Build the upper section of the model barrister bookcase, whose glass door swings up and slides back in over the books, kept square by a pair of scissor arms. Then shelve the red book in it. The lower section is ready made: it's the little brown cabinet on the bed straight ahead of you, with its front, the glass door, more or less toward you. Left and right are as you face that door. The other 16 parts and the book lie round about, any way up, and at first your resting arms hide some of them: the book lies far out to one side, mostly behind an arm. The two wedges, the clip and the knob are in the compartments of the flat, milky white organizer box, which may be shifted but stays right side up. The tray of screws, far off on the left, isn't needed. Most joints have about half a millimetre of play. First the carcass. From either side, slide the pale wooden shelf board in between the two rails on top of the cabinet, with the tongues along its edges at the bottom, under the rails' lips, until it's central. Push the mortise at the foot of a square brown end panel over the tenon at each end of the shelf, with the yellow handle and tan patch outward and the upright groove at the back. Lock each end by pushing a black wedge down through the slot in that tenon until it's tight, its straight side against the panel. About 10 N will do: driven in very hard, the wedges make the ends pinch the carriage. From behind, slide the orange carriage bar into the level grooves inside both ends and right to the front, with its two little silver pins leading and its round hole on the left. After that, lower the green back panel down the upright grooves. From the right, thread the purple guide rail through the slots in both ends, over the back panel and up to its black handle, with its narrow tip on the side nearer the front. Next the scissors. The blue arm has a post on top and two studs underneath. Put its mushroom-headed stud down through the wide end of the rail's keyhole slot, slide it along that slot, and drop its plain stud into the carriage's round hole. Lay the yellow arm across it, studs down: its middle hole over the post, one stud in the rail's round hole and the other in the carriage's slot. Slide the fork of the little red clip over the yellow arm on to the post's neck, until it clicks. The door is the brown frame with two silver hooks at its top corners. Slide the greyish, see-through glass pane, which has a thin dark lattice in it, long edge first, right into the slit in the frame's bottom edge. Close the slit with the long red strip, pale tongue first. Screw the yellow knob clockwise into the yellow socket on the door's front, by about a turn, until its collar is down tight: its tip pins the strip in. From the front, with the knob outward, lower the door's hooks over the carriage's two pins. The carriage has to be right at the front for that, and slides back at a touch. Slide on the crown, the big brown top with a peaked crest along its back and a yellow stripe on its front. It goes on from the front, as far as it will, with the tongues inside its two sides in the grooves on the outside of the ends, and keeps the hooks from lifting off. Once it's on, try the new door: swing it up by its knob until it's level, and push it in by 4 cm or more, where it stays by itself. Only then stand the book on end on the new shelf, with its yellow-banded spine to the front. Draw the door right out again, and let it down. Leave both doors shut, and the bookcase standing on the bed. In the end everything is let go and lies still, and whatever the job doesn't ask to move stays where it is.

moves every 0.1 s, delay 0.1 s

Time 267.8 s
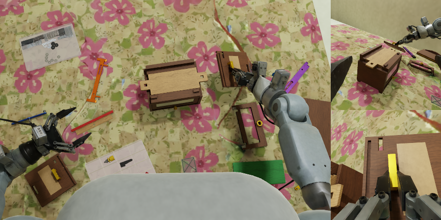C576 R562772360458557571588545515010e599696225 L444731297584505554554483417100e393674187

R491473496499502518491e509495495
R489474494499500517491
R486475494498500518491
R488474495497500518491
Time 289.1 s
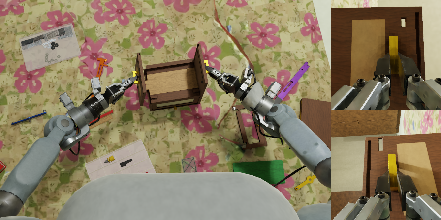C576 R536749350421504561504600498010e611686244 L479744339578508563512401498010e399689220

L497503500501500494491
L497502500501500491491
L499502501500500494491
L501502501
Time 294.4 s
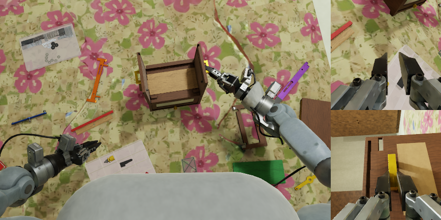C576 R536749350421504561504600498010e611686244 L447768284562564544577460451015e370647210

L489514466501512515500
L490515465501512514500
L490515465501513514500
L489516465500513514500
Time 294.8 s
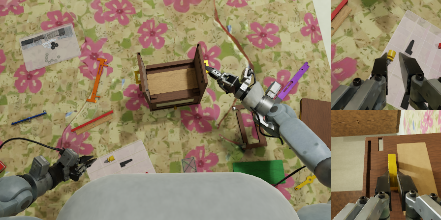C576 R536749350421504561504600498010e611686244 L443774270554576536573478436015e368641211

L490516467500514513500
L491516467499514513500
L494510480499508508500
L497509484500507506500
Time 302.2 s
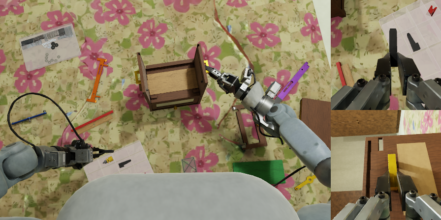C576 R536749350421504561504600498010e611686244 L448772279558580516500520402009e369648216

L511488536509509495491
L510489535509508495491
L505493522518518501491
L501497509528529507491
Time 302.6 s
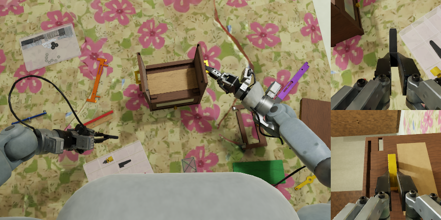C576 R536749350421504561504600498010e611686244 L451769291565574517485534407009e372655218

L503497502531532507491
L504497500531532507491
L504497500531533507491
L504497499530533507491
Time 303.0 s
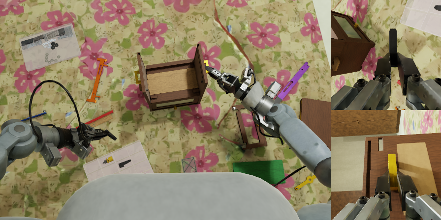C576 R536749350421504561504600498010e611686244 L449770295563574521442563449009e372655219

L503497500530532507491
L503497501531532507491
L503498500531532508491
L504497500530532508491
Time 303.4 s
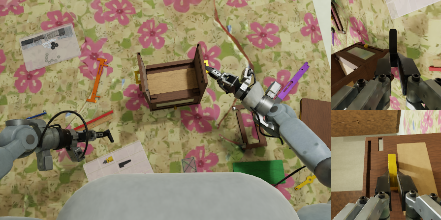C576 R536749350421504561504600498010e611686244 L449769298564573523423563514009e371654220

L504496500530533507491
L504497501531533507491
L506496510520521502491
L509492519509510497491
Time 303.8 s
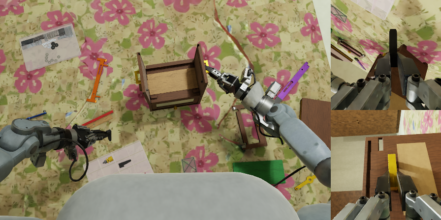C576 R536749350421504561504600498010e611686244 L451767299566571524437536569009e371653222

L512490532509508496491
L513490535510509495491
L511491530508507495491
L510493530508506496491
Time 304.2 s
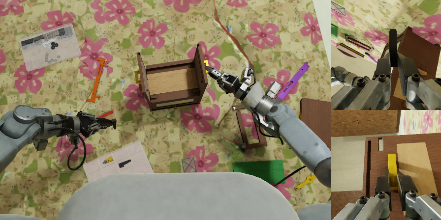C576 R536749350421504561504600498010e611686244 L456763310573564523449529581009e374659227

L513493532509508495491
L514492531509507495491
L512494532509506496491
L514494532510507495491
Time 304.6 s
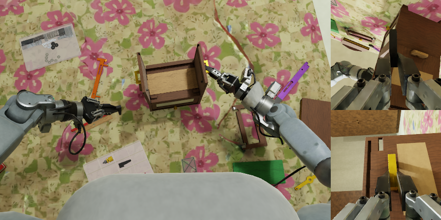C576 R536749350421504561504600498010e611686244 L461760322579556522460521589009e378666234

L514494530509506495491
L514496530509506496491
L516496529510507495491
L516496528509506495491
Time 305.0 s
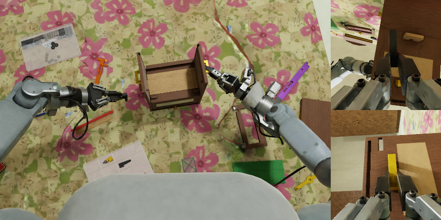C576 R536749350421504561504600498010e611686244 L467757333585548521471511595009e385672242

L508499518505503498491
L508501513504502498491
L512502510505503498491
L514502510504503498491
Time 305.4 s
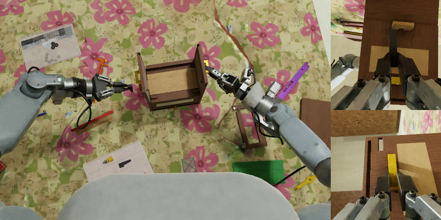C576 R536749350421504561504600498010e611686244 L471757340588543520476503597010e391676248

L510500509503502498491
L507500508503501498491
L507500505503501498491
L508500505502502499491
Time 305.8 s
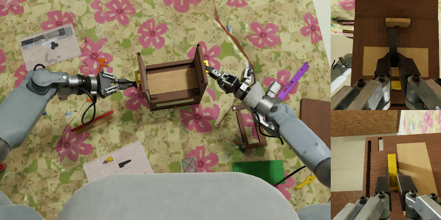C576 R536749350421504561504600498010e611686244 L474757343590539520479499598010e395679252

L508500505502502499491
L508499507503501498491
L506500504
L503500502
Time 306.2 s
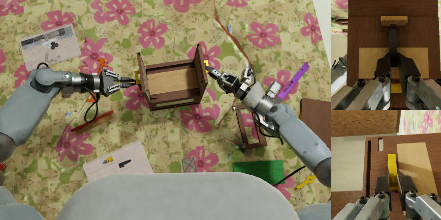C576 R536749350421504561504600498010e611686244 L477758344591537520480497598010e397680254

L502498501
L503498501
L503498501
L503498501
L503498501
L503498501
L502498500
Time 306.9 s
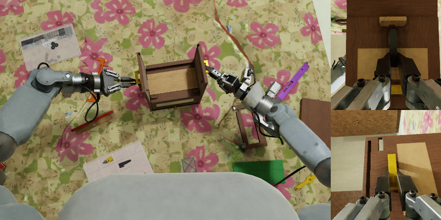C576 R536749350421504561504600498010e611686244 L477758345591537520480496598010e398680254

hold
hold
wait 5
L504503501
L507505502
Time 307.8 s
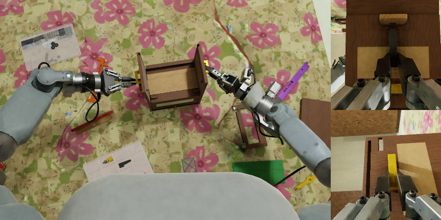C576 R536749350421504561504600498010e611686244 L477758345591537520480496598010e398680254

L509506502
L507504502
L505503502
L503503502
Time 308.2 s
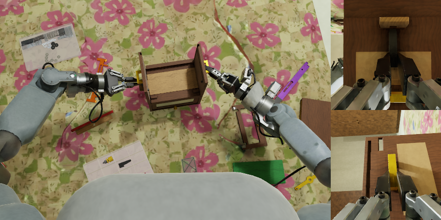C576 R536749350421504561504600498010e611686244 L480759345591537519480496598010e400681255

L502504501
L501506501
L500507500
L500504500
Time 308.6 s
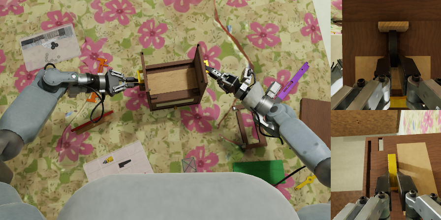C576 R536749350421504561504600498010e611686244 L480761345591537520480496598010e401682256

hold
hold
hold
L501504500
L501508500
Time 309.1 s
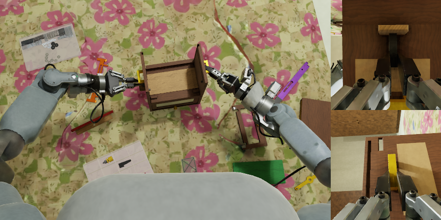C576 R536749350421504561504600498010e611686244 L480762345591537520480496598010e401682256

L500509500
L500508500
L500505501
L500505500
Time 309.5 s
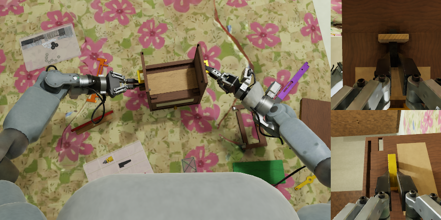C576 R536749350421504561504600498010e611686244 L481765345591537520480496598010e404683258

L499505500
L500506500
L500507500
L500506500
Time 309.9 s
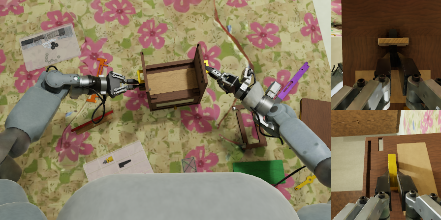C576 R536749350421504561504600498010e611686244 L481766346591536519481496598010e405684258

L500506500
L500506500
L500506500
L500506500
L500506500
L500506500
L500506500
L500506500
L500506499
L500506499
L500506500
L500506500
R500500500500500500522 L500506499499499500514
R500500500500500500522 L500506499499499500510
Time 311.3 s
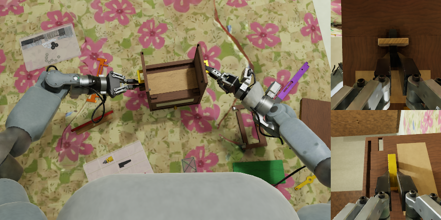C576 R536749350421504561504600498011e611686244 L481766346591536519481496598011e405684259

R500499500500500500518 L499504499499500501507
R501499501500500500506
hold
R502499501
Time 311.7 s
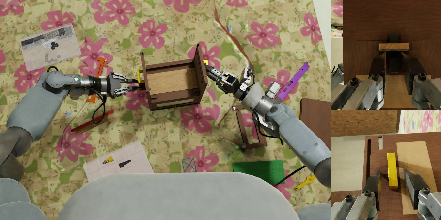C576 R535749350421504561504600498031e611686244 L481767345591537519481496598019e406684259

R502499501
R502500500 L489496499
R503500500 L479491497
R510500495 L471491490499498504495
R517500489 L472492482498497508495
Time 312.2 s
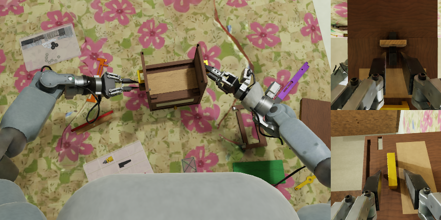C576 R536749350421504561504600498031e612686243 L475765345590538519480497598018e402682257

R514500490 L483494482498499506500
R511496490499498499489e515487500 L494497476498499506500
R512491488498496498489e520481500 L494502469498498509500
R516490487498496497492 L490504459497498511500
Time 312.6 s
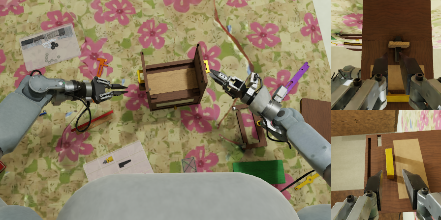C576 R542749345420506560505600497026e616682242 L466764337584549522476497597014e390675248

R508492492499498498500 L498501472498499506500
R503488485498496497500 L501502472498500506500e483481490
R503482478496493495500e527469494 L497506469497498510500e481477489
R506476476496492494500e530461495 L495506461496498511500
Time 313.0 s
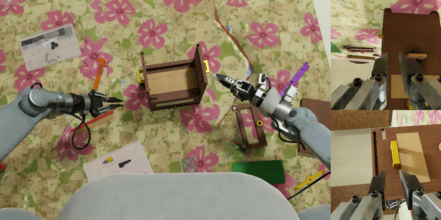C576 R546745340418512555511599494021e623675240 L463767326576561523473498596014e381667241

R500483483498494497500 L502502472498499505500
R493483482498494498500 L502505471498499506500
R491483475496493496500 L498509468497497510500
R492479472496492495500 L500509460496498510500e490483493
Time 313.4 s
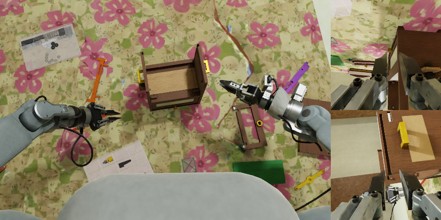C576 R547739332414520547518598490021e632663238 L461769315566571523470498595014e376660236

R492485481498494497500 L503505472497499506500e494487499
R489487480498494497500e510478502 L502506474498499507500
R487488474496493496500e511474501 L500509472498497509500
R485485471496491495500 L502512462496497510500
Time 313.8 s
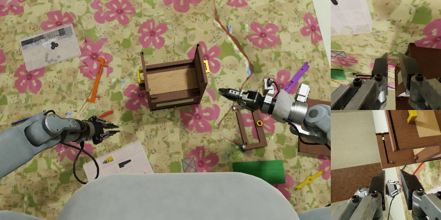C576 R545733323412528538525596488021e637653236 L460773304555580522467497594014e373656234

R487488481498494497500 L503508473497499506500
R486490482498494498500 L504508475498499506500
R483492477497492497500 L499515472497497510500e502502504
R480490473497491496500 L504517461496497510500e504506505
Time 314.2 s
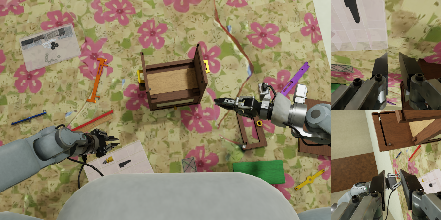C576 R540730313410535527532594486021e640647236 L460778293544588520463497593014e373656232

R486492483498494497500 L506510476498499506500
R483494482497494498500 L507515481497499506500
R479496477497492497500e501494507 L505525481497497510500
R476495475497491497500e501494509 L508527476496497510500
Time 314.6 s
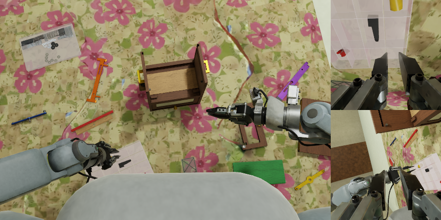C576 R533728304410540516538591485021e641644236 L461784284531593518461495592014e375660234

R485496484498494498500 L506518482497498506500e511514513
R486498490498495499500 L502508493e504501515
R485502491498495498500 L499502501
R483501492499495499500 L500501502
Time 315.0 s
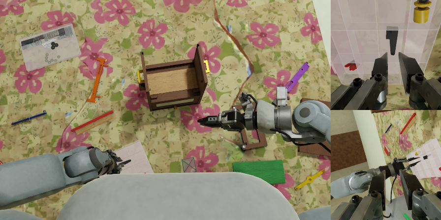C576 R527728298411544507543589486021e640643238 L463790278524596515459496591014e379665237

R487500493499496499500
R490500494499497499500e499499511
R491500496499497500500e499497512 Le501496511
R492500496 Le501496513
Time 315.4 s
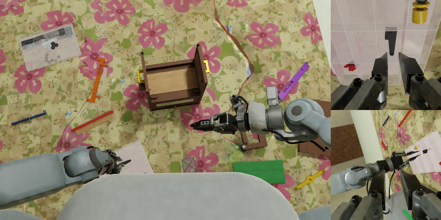C576 R523729294411546501545588486021e639645241 L463791278524596515459496591014e379665238

R494500498499498499500
R494501497
R493498498500498500500
R496499499520489501500e499498507
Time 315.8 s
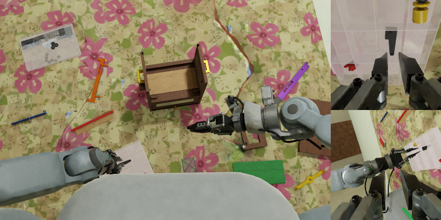C576 R520730293412547498547587486021e639645243 L463791278524596515459495591014e379664241

R499499501539481502500e500497505
R499497501545479503500 Le501496509
R500497501545479503500 Le501496511
R500497499544479502500
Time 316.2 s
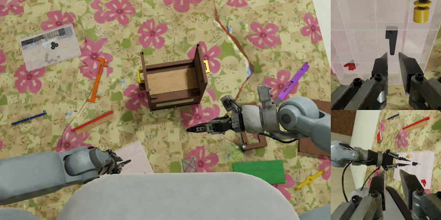C576 R520730293411545500540579546021e639645245 L463791278524596516459496591014e379663242

R500498500544479502500
R499497500545478502500
R499498500545478502500
R499497500544478503500e499507495
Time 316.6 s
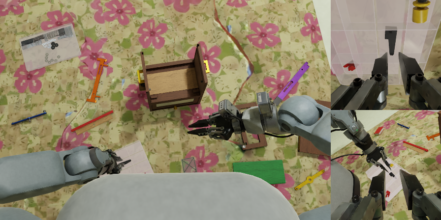C576 R520729293409541499513530594021e639645245 L463791278524596516459495591014e379662244

R499498501544479503500e499508494 Le501496509
R500499503545480503500 Le501496510
R499499501545479502500
R498498501545479502500
